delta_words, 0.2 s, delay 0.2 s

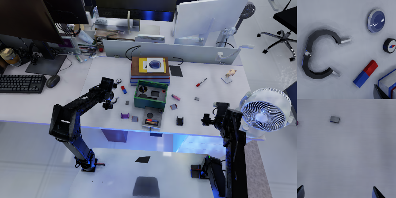R 362 777 368, 6 72 69, 100 0 -8, 71. L -207 863 546, 1 86 51, 19 -50 84, 83. Camera 932, 2 85 52, 100 -2 0

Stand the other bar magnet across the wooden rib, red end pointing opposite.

R left 2 up 4 away 2 tipaway 1 ccw 1 close 1 L right 15 down 12 away 25 tipnear 9 ccw 10 tipright 14 close 1
